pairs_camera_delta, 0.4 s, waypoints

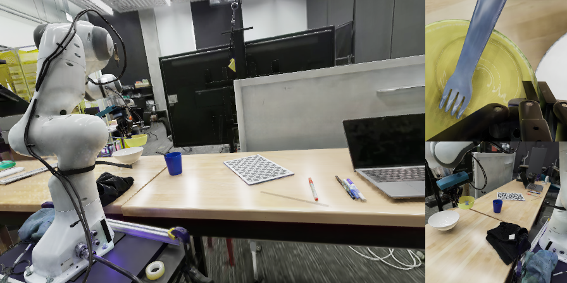R -460 -21 1184, 32 94 9, -80 21 57, 6. Camera 367, -12 -96 -23

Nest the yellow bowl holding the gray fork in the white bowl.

position x=-86 y=+21 z=+98 rotation rx=-0.1 ry=-0.6 rz=-1.6 grip=-6
